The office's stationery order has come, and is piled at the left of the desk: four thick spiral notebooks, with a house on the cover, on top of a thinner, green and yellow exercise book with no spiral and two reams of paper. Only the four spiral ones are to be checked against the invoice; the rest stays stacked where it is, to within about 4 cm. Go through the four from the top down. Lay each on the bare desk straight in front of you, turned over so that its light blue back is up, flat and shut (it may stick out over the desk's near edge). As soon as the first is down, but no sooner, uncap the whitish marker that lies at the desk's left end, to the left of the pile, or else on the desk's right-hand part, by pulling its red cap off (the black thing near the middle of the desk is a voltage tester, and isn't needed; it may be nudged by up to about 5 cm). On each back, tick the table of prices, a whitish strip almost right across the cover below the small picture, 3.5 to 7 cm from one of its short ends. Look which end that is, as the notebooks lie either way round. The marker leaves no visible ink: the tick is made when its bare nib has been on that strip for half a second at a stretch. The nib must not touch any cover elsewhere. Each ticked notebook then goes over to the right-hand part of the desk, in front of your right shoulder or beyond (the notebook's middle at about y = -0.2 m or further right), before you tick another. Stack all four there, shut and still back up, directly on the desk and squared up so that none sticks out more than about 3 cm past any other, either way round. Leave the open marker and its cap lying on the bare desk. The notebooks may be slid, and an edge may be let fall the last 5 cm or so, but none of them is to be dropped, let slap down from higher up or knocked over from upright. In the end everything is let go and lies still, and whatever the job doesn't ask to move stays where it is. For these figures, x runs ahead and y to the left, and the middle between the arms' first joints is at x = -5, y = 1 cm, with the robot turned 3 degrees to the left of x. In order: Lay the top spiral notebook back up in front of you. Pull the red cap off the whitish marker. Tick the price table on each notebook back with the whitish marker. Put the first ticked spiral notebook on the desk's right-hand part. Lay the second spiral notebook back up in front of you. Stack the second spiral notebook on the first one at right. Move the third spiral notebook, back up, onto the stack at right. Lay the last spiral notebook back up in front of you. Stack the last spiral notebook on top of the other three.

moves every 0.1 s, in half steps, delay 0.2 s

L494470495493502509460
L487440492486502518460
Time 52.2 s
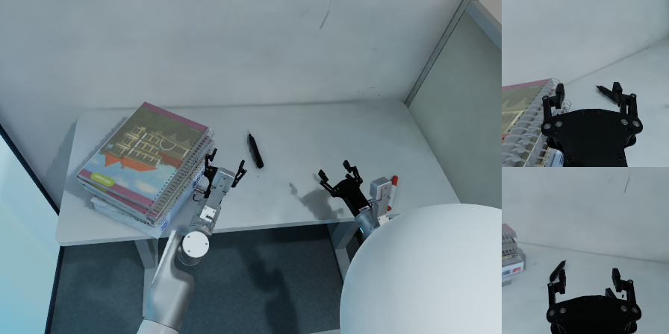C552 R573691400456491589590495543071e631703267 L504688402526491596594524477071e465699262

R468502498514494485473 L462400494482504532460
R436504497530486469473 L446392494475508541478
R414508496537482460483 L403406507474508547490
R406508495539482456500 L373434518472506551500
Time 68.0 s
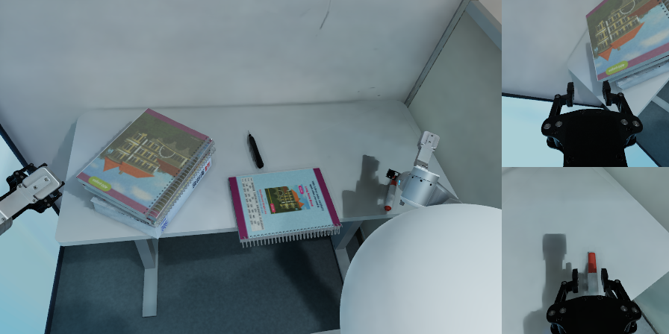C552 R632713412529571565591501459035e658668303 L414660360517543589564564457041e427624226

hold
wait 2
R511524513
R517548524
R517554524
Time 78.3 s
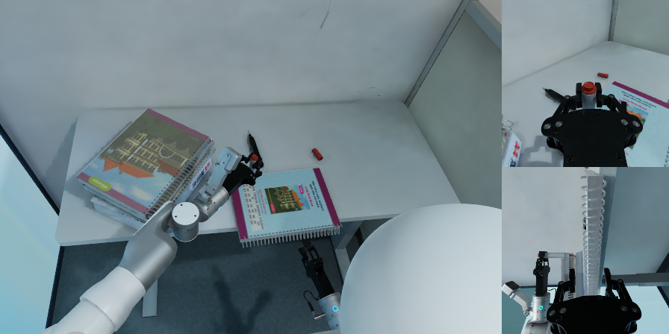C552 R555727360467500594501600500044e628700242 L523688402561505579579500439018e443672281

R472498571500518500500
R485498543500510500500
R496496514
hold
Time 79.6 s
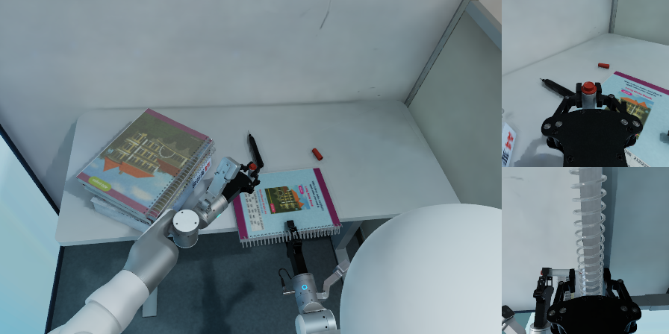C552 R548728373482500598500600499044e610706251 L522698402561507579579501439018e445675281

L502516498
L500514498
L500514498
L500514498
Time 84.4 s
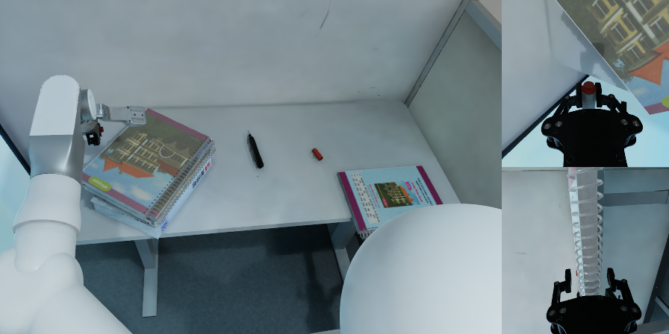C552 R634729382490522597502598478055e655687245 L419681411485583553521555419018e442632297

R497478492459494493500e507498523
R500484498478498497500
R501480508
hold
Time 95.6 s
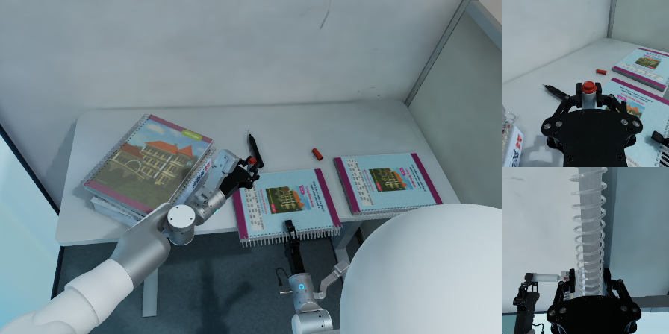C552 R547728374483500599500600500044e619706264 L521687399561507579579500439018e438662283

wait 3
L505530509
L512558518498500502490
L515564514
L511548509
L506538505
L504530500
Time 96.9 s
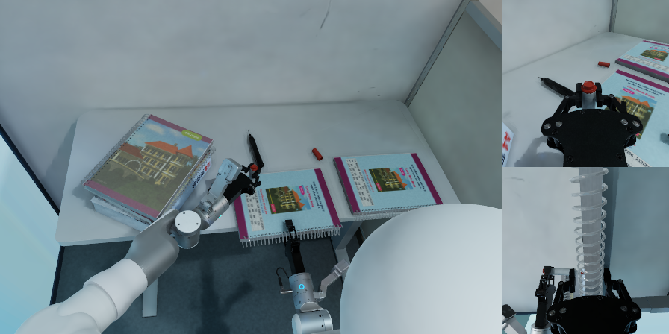C552 R547728374483500599500600500044e619706264 L523699403561507579579501439018e443667287

L500514496
L500514496
L500512496
L500512496
L500512496
L500512496
L500512496
L500512496
L500512496
L500512496
L500512496
L500512496
R500500500500500500460 L498478496
R500500500500500500460 L498444496
R500500500500500500469 L462402496497500510490
R500500500500500500482 L426370499498500518490
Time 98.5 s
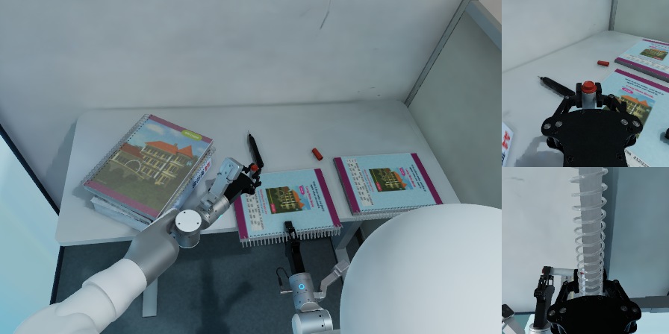C552 R547728374483500599500600500025e620706264 L524698402561509578579500438018e441665286

R506468501500500500482 L389366501499500528490
R512438499500500500482 L377378498498502536490
R542422505 L359408500493502547490
R565418510506502503490 L347432498491502559490e479442473
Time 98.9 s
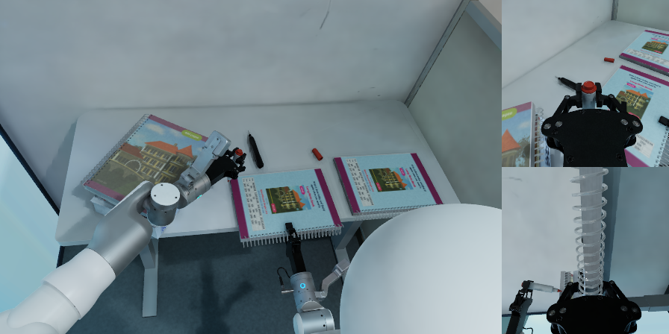C552 R548726374484503599501600497019e622705264 L508679400560525576577510436017e432651280

R605440516508504503490 L339460502490500565490e489452489
R631466517508504503490 L341476504488502567490
R647482519506504501490e576464454 L346494510486502565490
R643476519506504501490e568460453 L351502519487502563490
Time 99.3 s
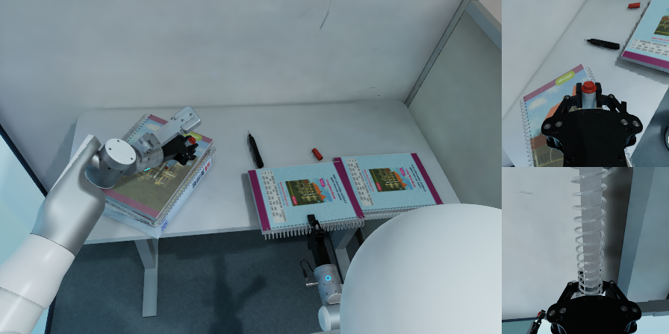C552 R565717376485503599500600497019e636701263 L477673398543558569563535431017e428639276

R645476519506506501490 L362514528487504557490
R645476519506504499490 L365520535490504551490
R643476519508504499490 L369530539489504547490
R643476520508504499490e538462468 L374534542489504545490
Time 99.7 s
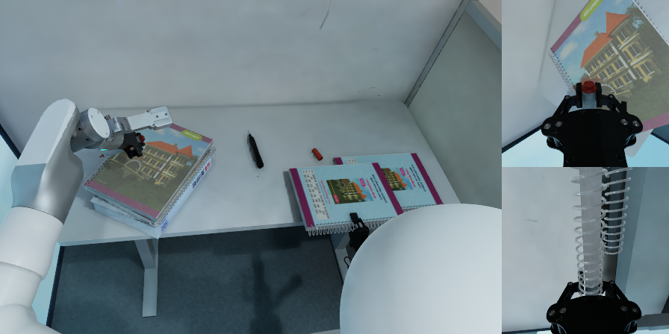C552 R595718379487504599500600496019e651692255 L444677402512578561541552425017e431632282

R631482519506504499490e522474468 L401528537492502537490e540506557
R623486516504506498490 L422522527493502527490
R583504512506504499490 L466512516497502512490
R549520508506502499490e479518492 L495500507
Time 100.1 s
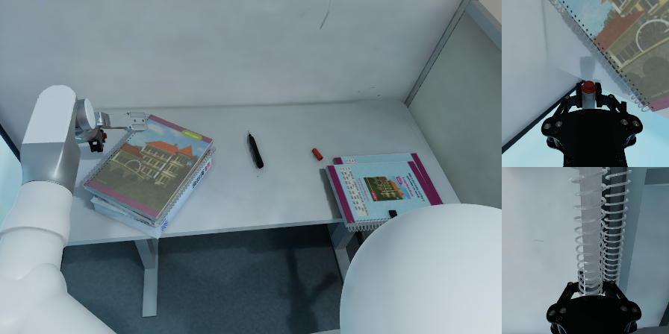C552 R623717382490503599500600497019e658685250 L419684409488583554522556420017e438630293

R520526504e467530490 L506494505
R513520506 L504494502
R509512505502502500538 L502494502
R506500503502500500538 L502494502
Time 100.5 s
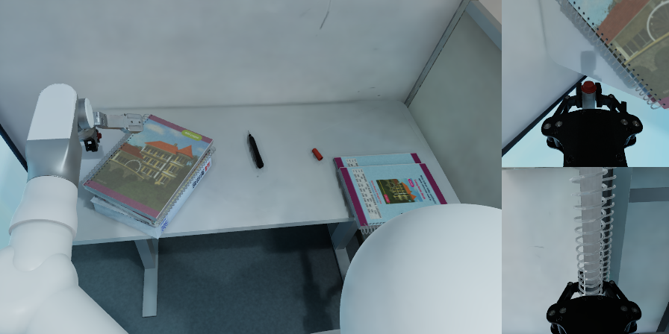C552 R631722383490501599500600499019e657686248 L416686410486583553521555419017e441631296

R502500500500500500531 L502494502
R500498500500500500512 L502496502
L502496502
hold
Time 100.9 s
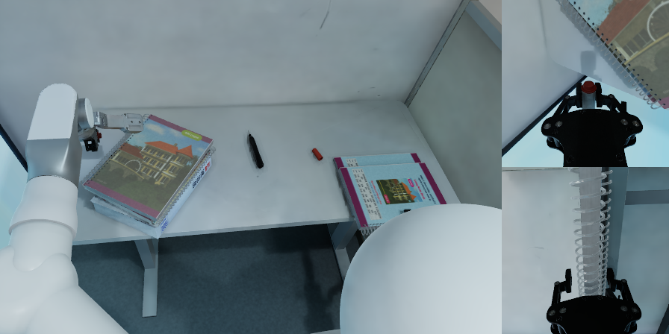C552 R632723384490500600500600500054e656687249 L416686410486583553520555419017e441631296

hold
hold
R503498494480500500500
R505498489462498496500
R502488482447494492500e541452481
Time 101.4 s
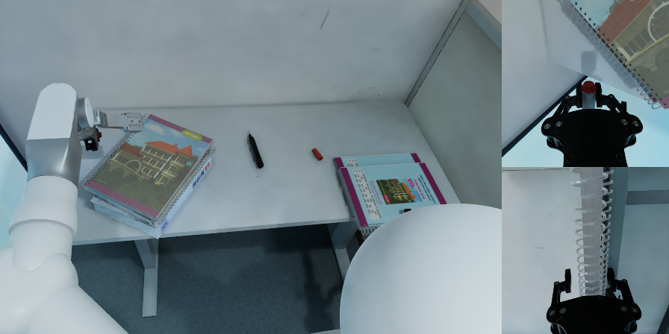C552 R632723384491504599500600496055e657686248 L417685410486583554520556419017e441631296

R503490478434492492500e535456494
R504480482444494494500
R505478491457494493500
R502488496476496495500e504500517
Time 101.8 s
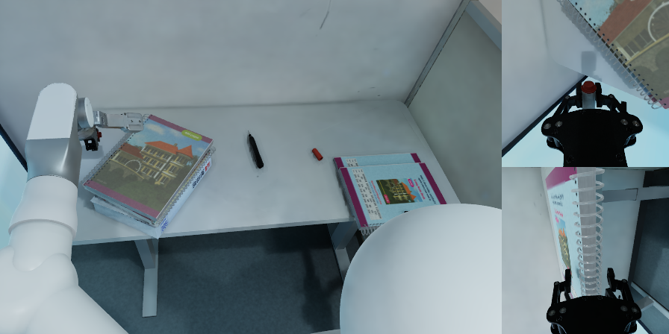C552 R634724380489545589505589455055e664678247 L417685410486583554520556419017e441631296

R501484506e488518499
hold
hold
hold
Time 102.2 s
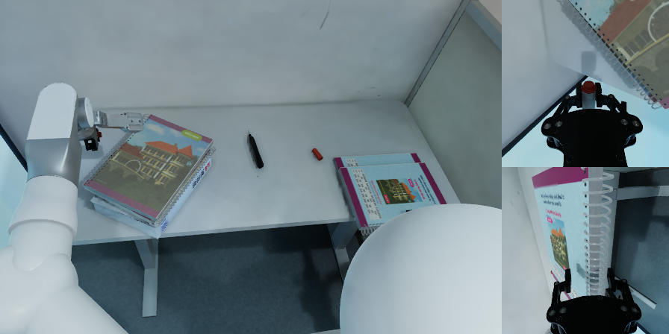C552 R634722379488558580509581443055e667675250 L417685410486583554520556419017e441631297

hold
R497494508 L489528505
R498488516 L477558509
R497476524e474536513 L477578507
R496460532e468544518 L485578506
R494460552506502503500 L502560502
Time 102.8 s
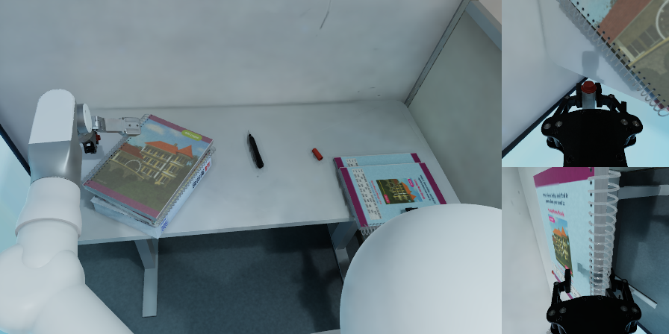C552 R634721380488559580509581441056e666677252 L414692412486583554520556420018e443634298

R497470564506502501500 L514544498
R495484562e470536555 L523522497
R495488562e460540552 L523510495
R489488505506500501500 L529506495
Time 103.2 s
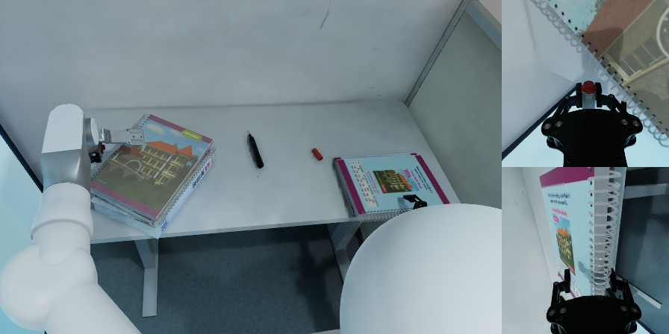C552 R633717389488559580509581441057e662683258 L415701413486583554520556420018e445638301

R492486449506498499500 L535506496
R450480444523482474487 L549504498
R408462463542468450487e498494447 L564504499
R371464465547458441492e500494466 L570504500
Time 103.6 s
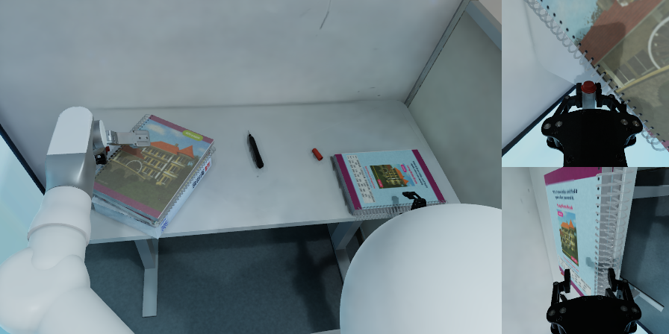C552 R630714389489554583514584448055e658687257 L418702412484583554521556420018e443638298

R363462468551454441500 L568504500
R361464470552454437500 L568504500
R364466472552456436500 L571504498
R363470480554458436500 L538474488501504494490
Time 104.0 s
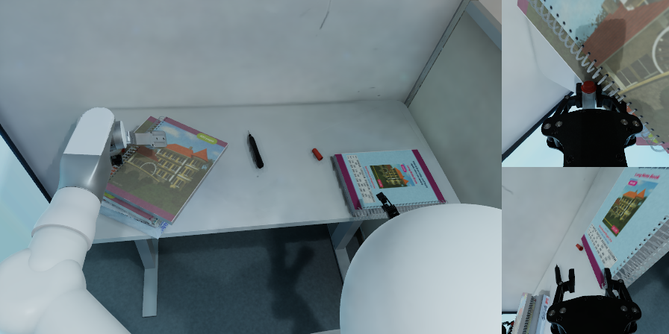C552 R606703383481525595562578492045e659685252 L429701412484583554521556420018e442637297

R368478489556462436500 L505442478503504492490
R369486497558466436500 L468406462511498489490
R371492501560468436500 L454394446516496484490
R370500507562470435500 L445406417523492474490e432502377
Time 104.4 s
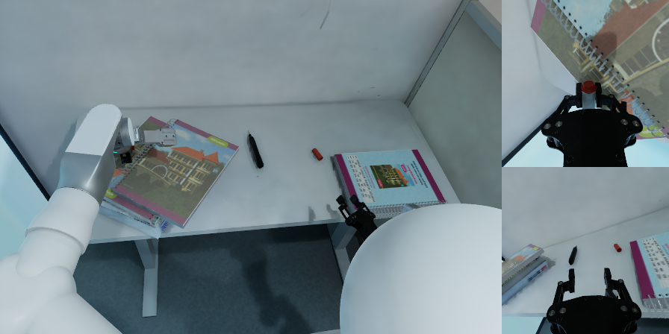C552 R578696380459500591587531539045e659686261 L435694409489582556521557421018e438635292

R374504514562472437500 L445420397528492469490e435518350
R375512520564474437500 L439440380530490465490
R376516524566476437500e436518585 L442448377532490463490
R376520526566476437500e431508589 L440456372532490463490
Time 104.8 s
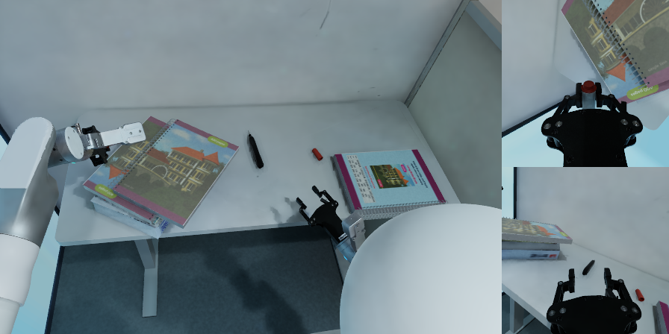C552 R551696381436486576575464556045e650691277 L427674393502572570536564433018e426634267

R376522528568478437500 L440456372532490463490
R378522530568478437500 L448464389526490471490
R380520528565478439500 L456476408519490476490
R404514525552482452500 L477490451510496487490
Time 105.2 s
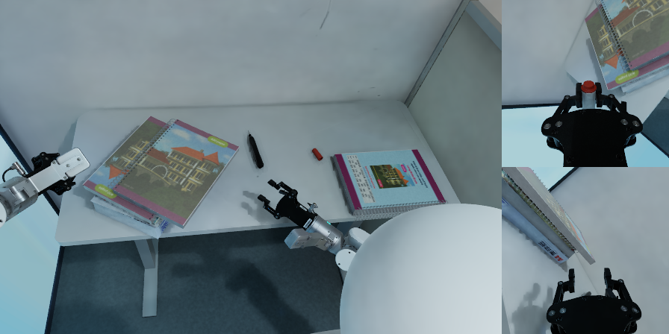C552 R525700386418488555535412533045e636692295 L417662369515549586557566452018e424634236

R423512519541486462500 L486504480
R460510512523492478500 L498506498
R490502503505498494500 L498506498
R502506500 L498504498
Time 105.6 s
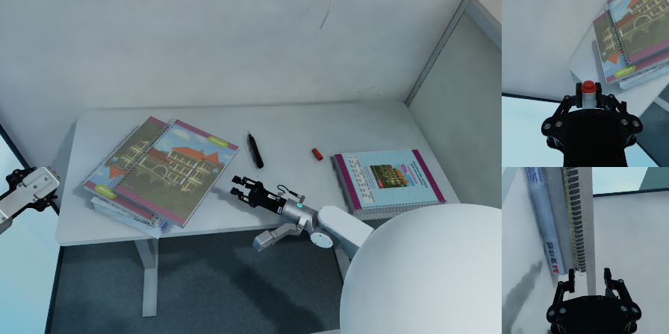C552 R506703390409499542502400501045e625687309 L414660360517542589563565458018e426633225

R502506500 L498504498
R502506500 L498504498
R502506498
R502506498
R500504500
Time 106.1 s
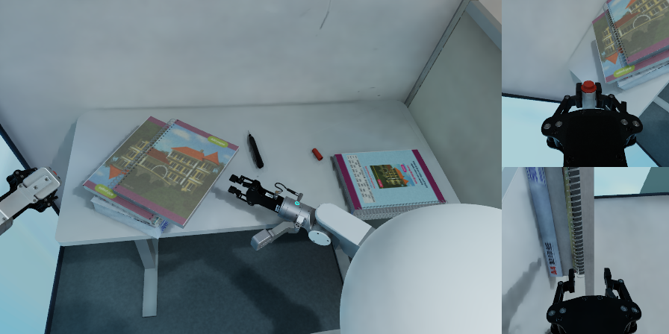C552 R505703390409499542501400500045e624686310 L414660360517542589564565458018e426633225

hold
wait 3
R474500499500504500500
R450500500500506500500
R431498504500504500500
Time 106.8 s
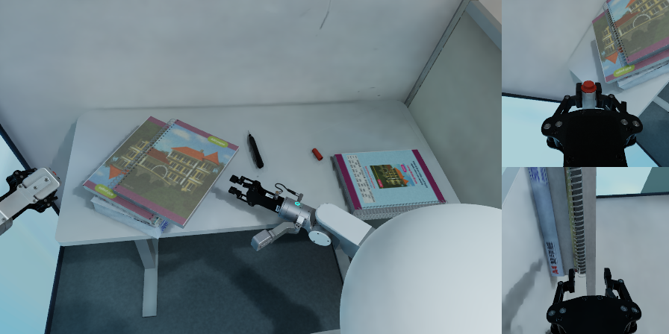C552 R505703391410500543500400500045e622686311 L413660360517542589564564458018e426633225

R429500518
R435496525
R444496528
R461496524502502500489
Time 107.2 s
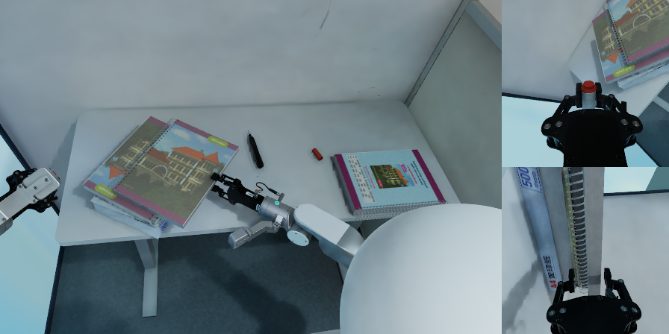C552 R492704392411500545500400501045e611686312 L413660360517542589564564458018e426633225

R472494515502502500489
R487498509502500500460
R496496504502500500465
R500498502500500500479
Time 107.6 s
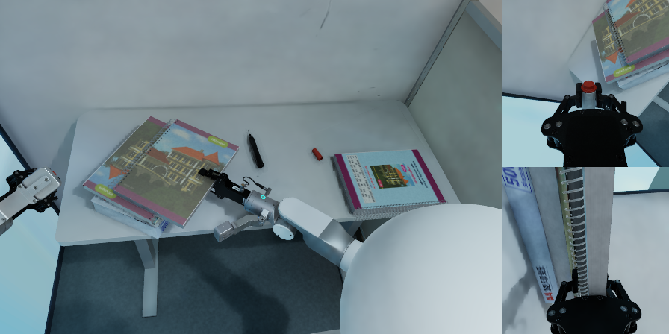C552 R484704396411500546500400500029e601683315 L413660360517542589564564458018e426633225

R502500502500500500481
R502500502500500498481
R502500502500500498481
R500500500
